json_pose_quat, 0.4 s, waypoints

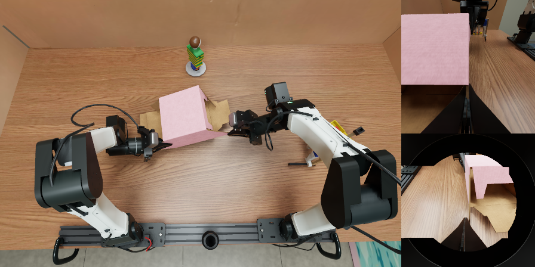R 302 -76 105, -1 78 -62, 100 3 1, 0. L 288 137 60, 12 -95 -29, -99 -13 0, 3. Camera 55 32 784, 35 -1 -94, -3 -100 0
{"right": {"position": [0.302, -0.076, 0.105], "rotation": [0.307, -0.627, -0.647, -0.306], "gripper": 0.000}, "left": {"position": [0.288, 0.137, 0.060], "rotation": [0.394, 0.602, -0.530, 0.449], "gripper": 0.003}}

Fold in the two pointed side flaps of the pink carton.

{"right": {"position": [0.301, -0.076, 0.104], "rotation": [0.308, -0.628, -0.649, -0.301]}, "left": {"gripper": 0.000}}
